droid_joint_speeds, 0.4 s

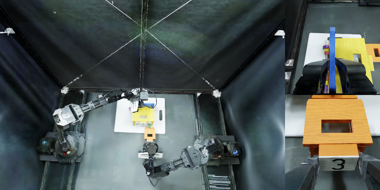R joints 21 35 10 -58 85 141, 37 -65 49, 90 1 -43, 0 -100 -1, 39. L joints 36 18 -2 -29 45 49, 256 -14 163, 0 -62 -79, -100 -1 1, 10. Camera -177 10 1254, 42 -2 -91, 2 -100 3

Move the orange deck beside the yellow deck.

[0.04, -0.29, 0.58, 0.01, -0.14, 0.25, 1.00, 0.00, 0.00, 0.00, 0.00, 0.00, 0.00, 1.00]
